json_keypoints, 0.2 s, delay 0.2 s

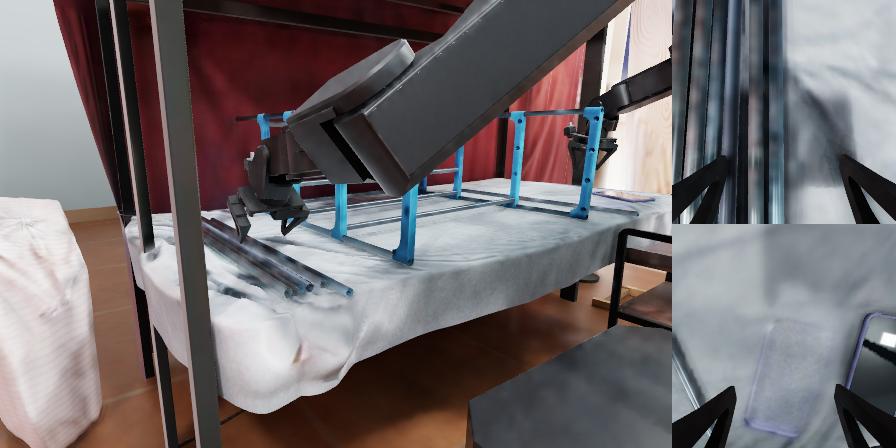R 455 -557 102, 17 -2 -98, -22 -98 -2, 76. L 508 453 27, 53 2 -85, 5 -100 1, 85. Camera -186 717 210, 83 -51 -22, -52 -85 -1
{"right": {"points": [433.8, -554.2, 220.3, 465.2, -510.3, 102.9, 444.2, -603.9, 101.5]}, "left": {"points": [444.3, 450.4, 129.1, 510.1, 400.1, 27.6, 505.0, 505.2, 26.7]}}

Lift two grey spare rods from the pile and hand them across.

{"right": {"points": [376.5, -654.8, 205.4, 418.0, -606.7, 88.1, 378.8, -716.7, 87.2]}, "left": {"points": [444.3, 452.1, 130.4, 509.7, 401.8, 28.5, 504.9, 507.4, 28.1]}}
